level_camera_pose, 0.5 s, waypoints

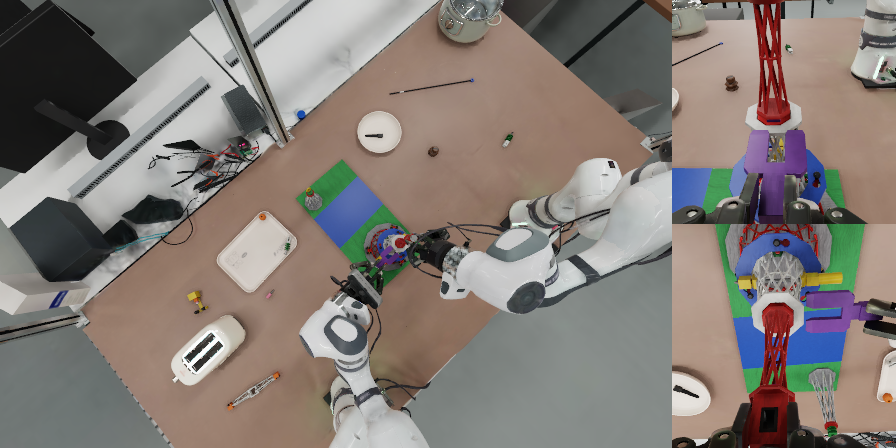R 221 798 65, -33 87 37, -75 0 -66, 24. L 141 920 -13, 64 48 60, 68 1 -73, 17. Camera 1181, 0 99 14, 100 0 0
R555699266467587537425500434024 L535730247564548560568501427017

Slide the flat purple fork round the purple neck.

R555699266467587537425500434000 L537730249563549560569500428000
